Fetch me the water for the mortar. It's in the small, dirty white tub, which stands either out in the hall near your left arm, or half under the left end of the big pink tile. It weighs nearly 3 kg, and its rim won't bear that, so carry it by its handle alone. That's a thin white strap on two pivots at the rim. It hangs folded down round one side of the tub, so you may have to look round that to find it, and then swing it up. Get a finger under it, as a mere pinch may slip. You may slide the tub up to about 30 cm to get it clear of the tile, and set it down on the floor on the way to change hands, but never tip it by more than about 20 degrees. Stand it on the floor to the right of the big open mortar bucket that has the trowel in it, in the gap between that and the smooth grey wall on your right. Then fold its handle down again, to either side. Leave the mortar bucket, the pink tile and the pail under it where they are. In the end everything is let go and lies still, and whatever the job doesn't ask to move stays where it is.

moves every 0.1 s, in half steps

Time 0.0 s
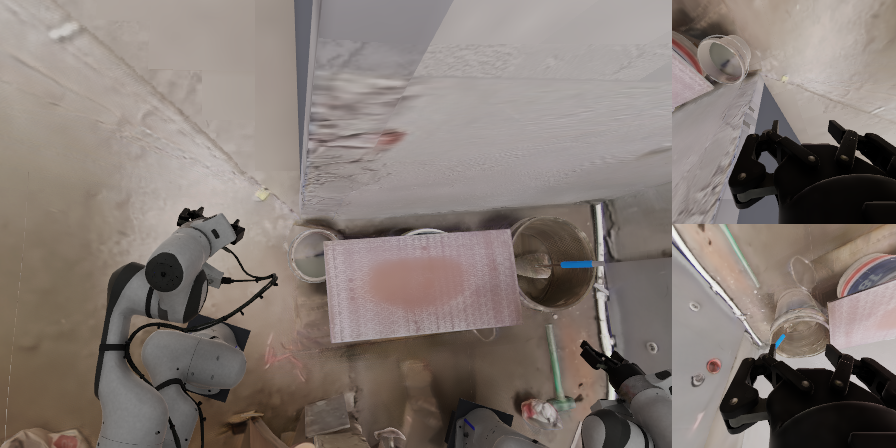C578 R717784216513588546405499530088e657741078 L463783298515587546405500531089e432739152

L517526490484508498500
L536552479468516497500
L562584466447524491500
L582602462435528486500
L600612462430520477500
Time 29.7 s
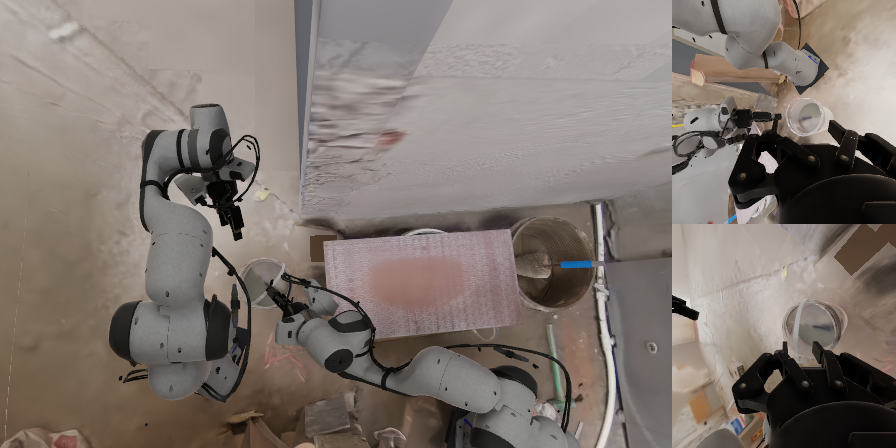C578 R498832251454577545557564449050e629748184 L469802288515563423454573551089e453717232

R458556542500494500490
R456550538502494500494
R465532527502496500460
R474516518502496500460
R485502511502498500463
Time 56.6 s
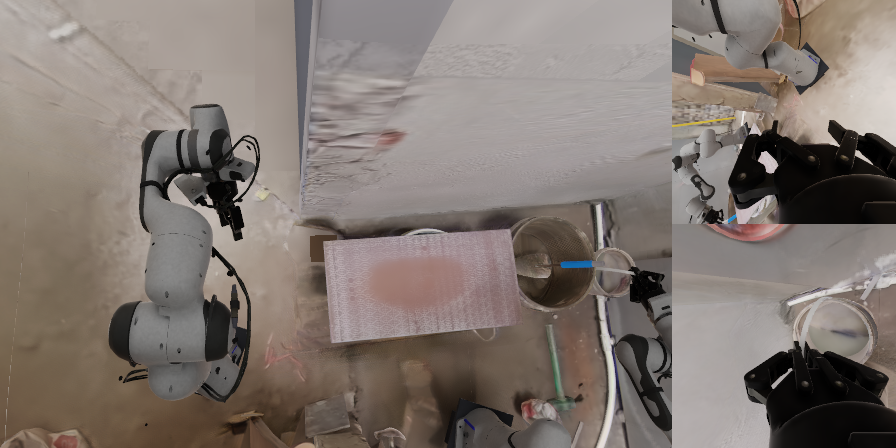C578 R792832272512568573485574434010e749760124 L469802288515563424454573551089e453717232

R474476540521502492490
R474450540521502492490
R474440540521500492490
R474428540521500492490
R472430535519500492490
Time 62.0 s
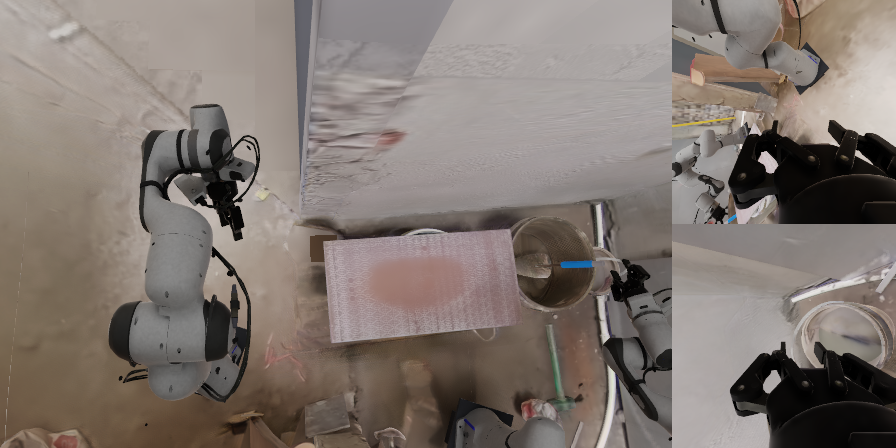C578 R787839276514560579488580441056e749757136 L469802288515563424454573551089e453717232

R506496497
R506498497
R504500496
hold
hold
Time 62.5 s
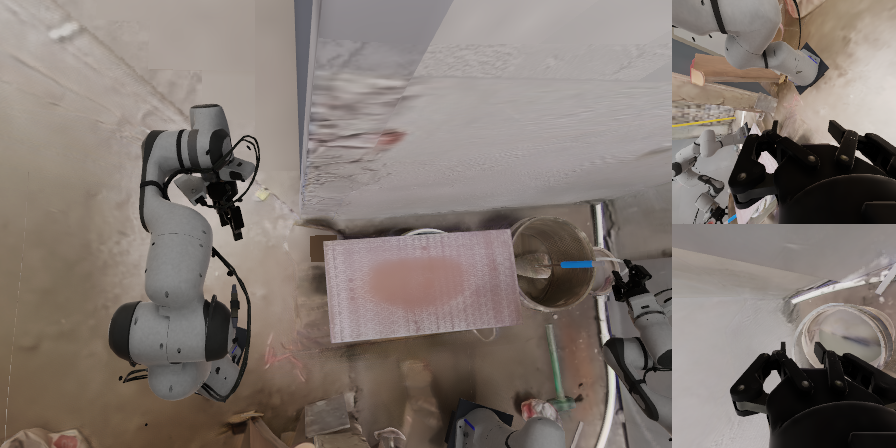C578 R788839276515560579488580441056e749757136 L469802288515563424454573551089e453717232

hold
R495510508490502501495
R494522520480502504495
R489530529473502505492
R480532538471502507500
R480536540473500507492
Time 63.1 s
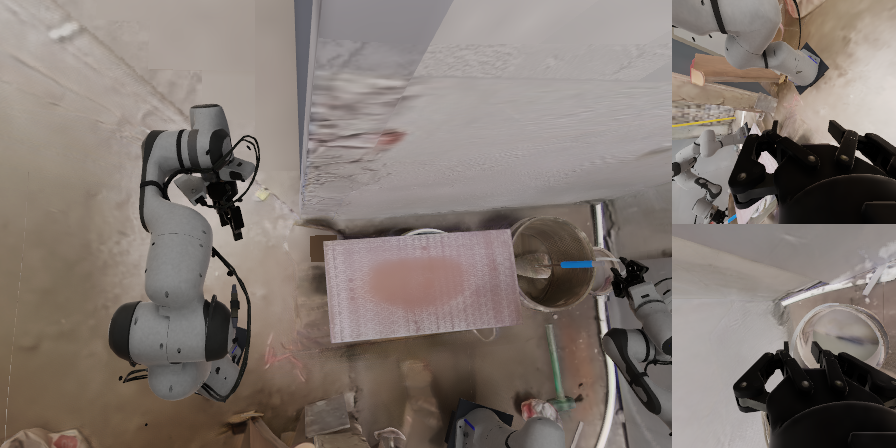C578 R788842278516570570485571432046e748756137 L469802288515563424454573551089e453717232

R486538543473502507500
R492524519483502504489
R493512493492500503492
R493502465498500502488
R492500443500500502494
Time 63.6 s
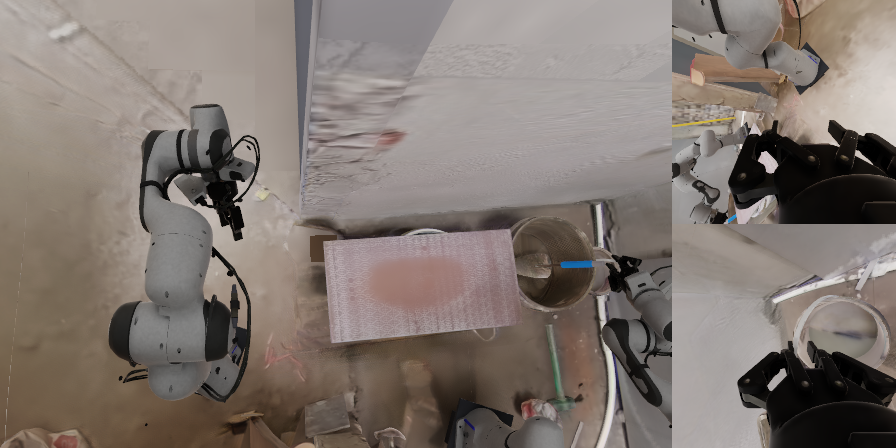C578 R786845281514578561483563424032e748755141 L469802288515563424454573551089e453717232

R487502428500500502494
R480502422
R475504423
R473504425
R473508429e483480448
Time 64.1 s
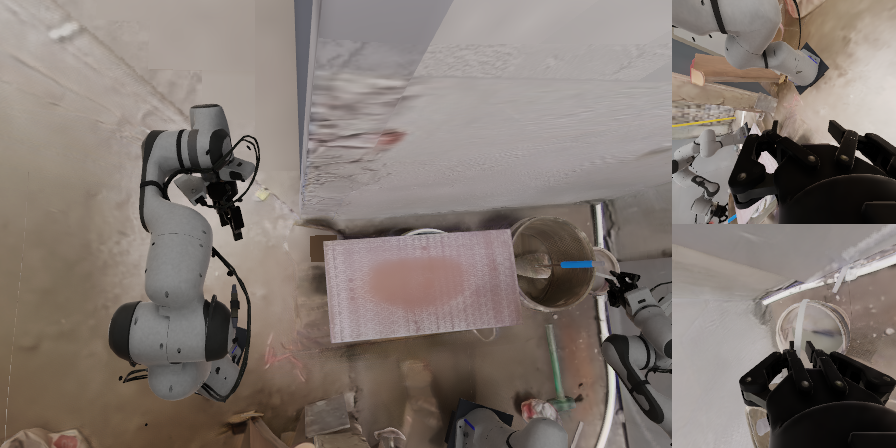C578 R784848266514579559481561423026e745751131 L469802288515563424454573551089e453717232

R473510431e483482452
R474514435
R474514441
R480508460
R481508464
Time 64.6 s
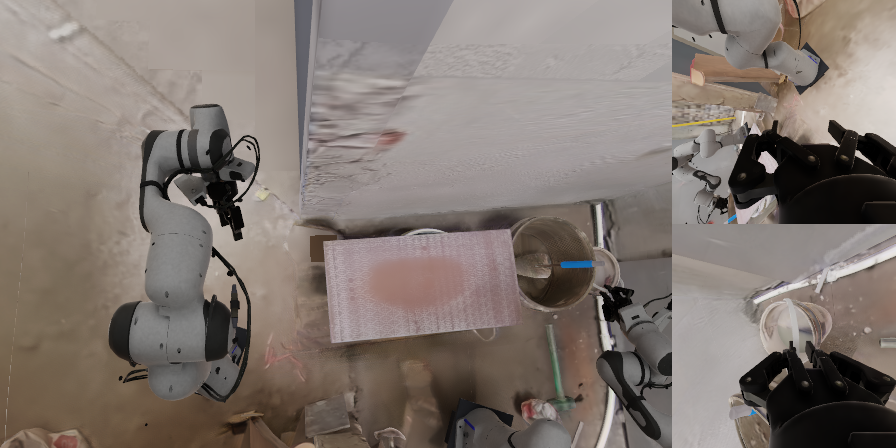C578 R781851255513579559482561422026e743749124 L469802288515563424454573551089e453717232

R485508470
R487508473
R488506479
R490504481
R491504485
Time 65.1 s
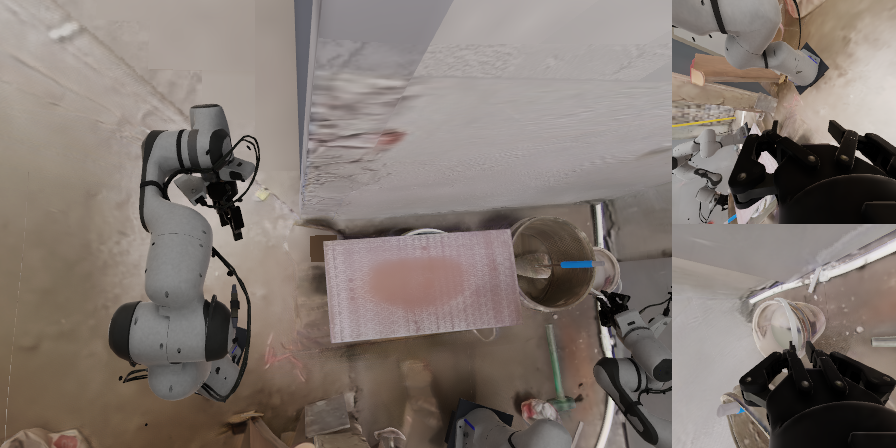C578 R780854251513580559482561422026e742748123 L469802288515563424454573551089e453717232

R491504485
R491506485
R489506485
R491502487
R491498493
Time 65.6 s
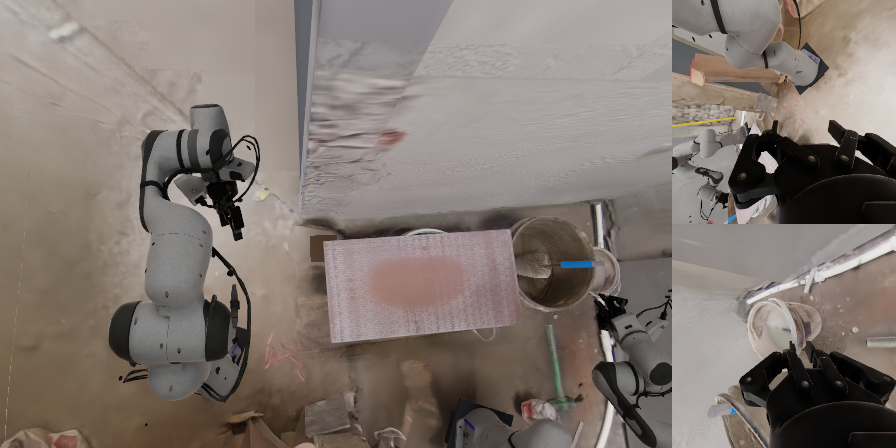C578 R779856248514580559482561422026e742748123 L469802288515563424454573551089e453717232

R492494497
R492494499
R492494499
R492494499
R494496499
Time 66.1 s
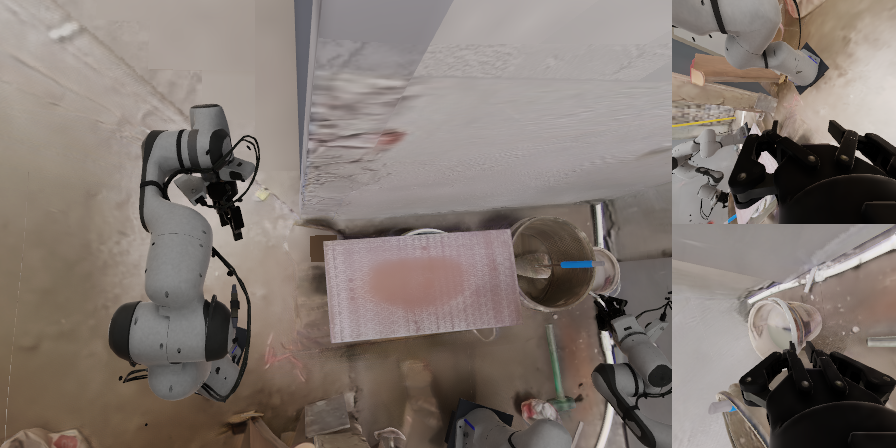C578 R779856248514578560482562424026e742748123 L469802288515563424454573551089e453717232

R496496502
hold
hold
hold
hold
